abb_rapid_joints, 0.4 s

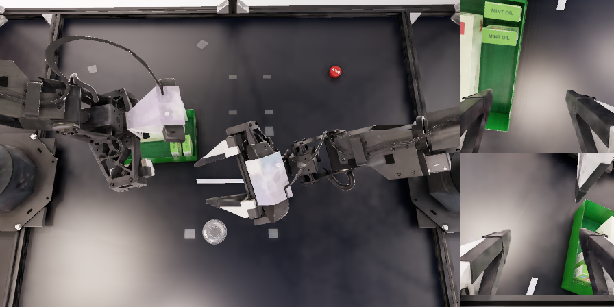R joints 0 3 35 -27 -13 2, -29 37 168, -13 89 -43, 90 29 32, 56. L joints 4 -11 33 0 57 -7, 30 147 133, 2 -19 -98, -98 -20 2, 59. Camera -131 -4 693, 27 1 -96, 0 -100 -1
T_ROB_R: MoveAbsJ [0.4,3.0,34.9,-27.1,-13.4,2.4], vmax, fine, tool0;
T_ROB_R: g_MoveTo 55.8;
T_ROB_L: MoveAbsJ [4.5,-11.2,33.4,0.2,56.8,-7.4], vmax, fine, tool0;
T_ROB_L: g_MoveTo 59.3;

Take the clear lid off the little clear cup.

T_ROB_R: MoveAbsJ [-0.4,7.0,42.2,-34.3,-28.4,8.3], vmax, fine, tool0;
T_ROB_R: g_MoveTo 55.9;
T_ROB_L: MoveAbsJ [-6.3,-5.2,29.3,7.1,54.9,-25.0], vmax, fine, tool0;
T_ROB_L: g_MoveTo 60.2;
